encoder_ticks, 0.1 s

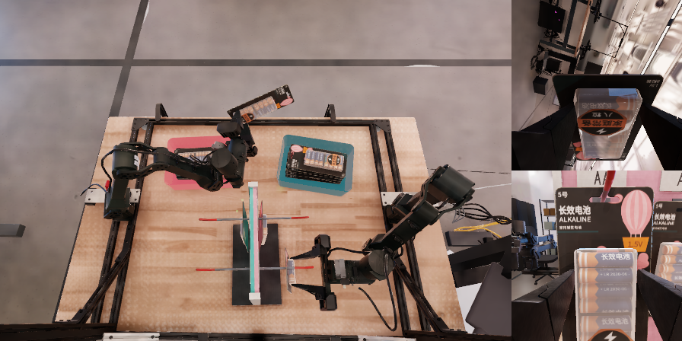R joints 47 98 34 71 45 -6, -213 -93 224, -2 99 10, 100 2 2, 56. L joints 10 118 62 71 -75 -94, 235 55 229, 99 -9 7, -4 33 94, 56. Camera -312 -7 1026, 42 2 -91, 1 -100 -1
2585,3165,2440,2855,2562,1979,56,2160,3392,2752,2856,1194,984,56

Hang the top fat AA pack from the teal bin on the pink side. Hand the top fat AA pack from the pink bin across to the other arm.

2562,3213,2459,2911,2537,1963,15,2160,3392,2752,2856,1194,984,15
